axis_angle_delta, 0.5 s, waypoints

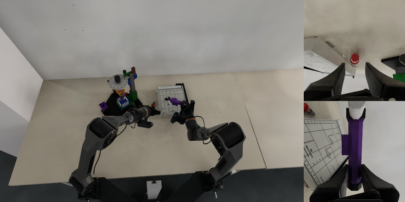R 382 -208 111, 95 4 -31, 31 -29 90, 22. L 416 -18 16, 58 -31 -75, 30 94 -16, 36. Camera -130 5 992, 53 -3 -85, -6 -100 0

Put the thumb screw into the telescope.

right position: 0.0 0.0 0.0; rotation: -0.37 0.93 0.00 0.1; gripper: 0.0
left position: 1.6 -0.9 -2.1; rotation: 0.86 -0.45 -0.24 9.6
